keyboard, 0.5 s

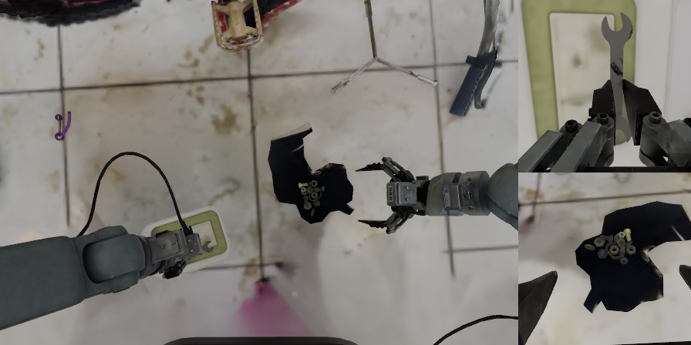R 211 883 -18, -71 71 -3, -4 0 100, 100. L -145 957 -145, 25 96 -11, 29 -18 -94, 10. Camera 1001, 1 100 3, 100 -1 0

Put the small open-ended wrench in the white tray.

L> f14 s1 z14
